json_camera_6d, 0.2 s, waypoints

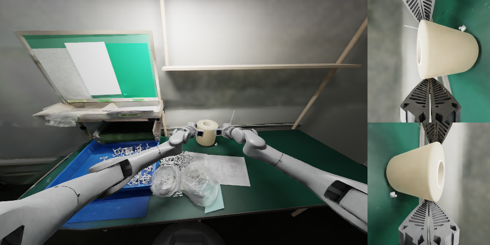R 287 49 834, -3 -5 100, -4 -100 -5, 0. L 101 33 861, 34 -13 93, -14 97 18, 0. Base. Camera 652, -1 -84 -54
{"right": {"position": [0.287, 0.049, 0.834], "rotation": [-0.999, 0.041, -0.030, -0.040, -0.998, -0.054], "gripper": 0.000}, "left": {"position": [0.101, 0.033, 0.861], "rotation": [0.931, 0.192, -0.309, -0.140, 0.973, 0.185], "gripper": 0.000}, "base": [0.000, 0.000, 0.000]}

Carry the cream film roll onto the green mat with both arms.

{"right": {"position": [0.271, 0.039, 0.828], "rotation": [-0.998, 0.048, -0.050, -0.044, -0.997, -0.071], "gripper": 0.000}, "left": {"position": [0.109, 0.025, 0.851], "rotation": [0.924, 0.201, -0.325, -0.140, 0.970, 0.201], "gripper": 0.000}, "base": [0.000, 0.000, 0.000]}
